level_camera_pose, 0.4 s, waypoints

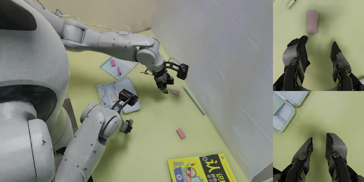R -42 774 376, 25 88 40, 84 1 -54, 23. L 148 811 583, 40 91 -8, -26 3 -96, 39. Camera 859, 0 82 57, 100 0 0
R489693344525588540584501446023 L537703396540591492474503404039

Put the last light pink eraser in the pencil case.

R489693344525588540584501446022 L549703397540591488464504407039
